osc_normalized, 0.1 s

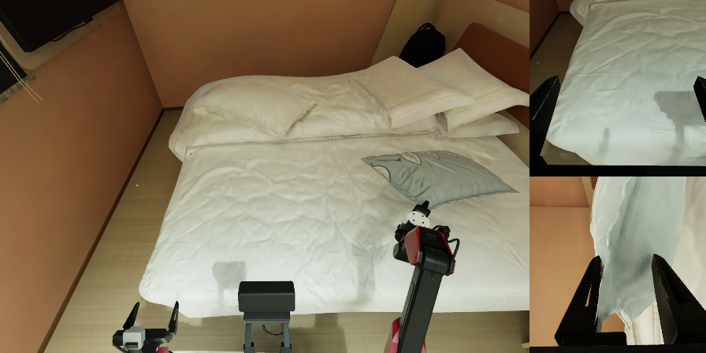R 496 -588 241, 73 -68 -1, -3 -1 -100, 37. L 127 337 262, 100 3 -8, 3 -100 -7, 106. Camera -54 -6 1019, 67 4 -74, 2 -100 -3

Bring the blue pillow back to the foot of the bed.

[-0.010, 0.069, 0.017, 0.003, -0.004, 0.087, 1.00, 0.000, 0.000, 0.000, 0.000, 0.000, 0.000, -0.99]
